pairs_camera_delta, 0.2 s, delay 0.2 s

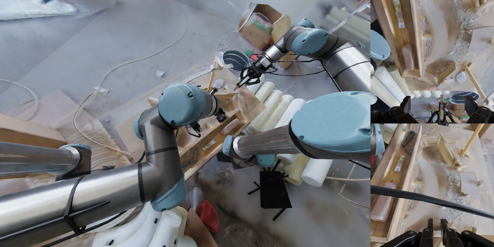R 341 -242 647, -51 51 69, -66 -74 6, 15. L 133 -78 450, 47 -15 87, -61 -77 19, 88. Camera 765, 9 -30 -95

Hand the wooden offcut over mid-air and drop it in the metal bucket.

R: position x=+68 y=-148 z=+104 rotation rx=+13.4 ry=+8.6 rz=-3.3 grip=-15 | L: position x=+0 y=+0 z=+0 grip=-1
